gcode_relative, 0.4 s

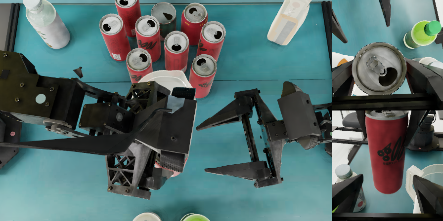R -73 -56 276, -16 96 -21, 99 17 0, 64. L -85 1 311, -12 -56 -82, -98 18 1, 55. Camera -165 6 807, 28 1 -96, 0 -100 -1

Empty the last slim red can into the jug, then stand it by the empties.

T1 G91 G1 X-7.4 Y37.9 Z-3.0 A0.1 B-0.1 C0.2 S64.6
T2 G91 G1 X0.0 Y0.0 Z0.0 A0.0 B0.0 C0.0 S42.9
